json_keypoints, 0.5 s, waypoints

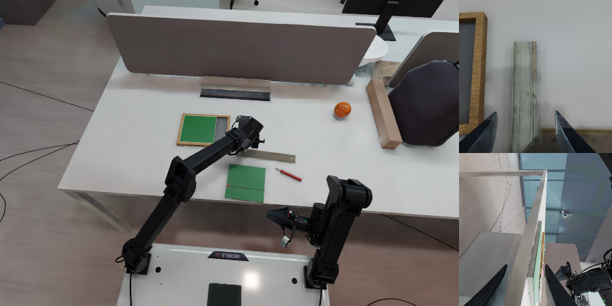R 207 -154 8, 24 96 -12, 2 12 99, 40. L 520 -33 56, 62 -1 -78, -3 -100 0, 59. Camera -101 -7 934, 53 3 -85, 7 -100 1
{"right": {"points": [178.4, -269.6, 23.2, 206.1, -157.7, -21.5, 207.3, -150.3, 38.1]}, "left": {"points": [445.7, -31.7, 150.0, 519.2, -72.7, 55.8, 521.2, 6.4, 56.1]}}

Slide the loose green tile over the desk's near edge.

{"right": {"points": [178.5, -269.6, 23.2, 206.1, -157.7, -22.1, 207.4, -150.2, 38.7]}, "left": {"points": [385.9, -55.9, 158.7, 432.1, -107.1, 49.1, 437.4, -9.7, 49.2]}}
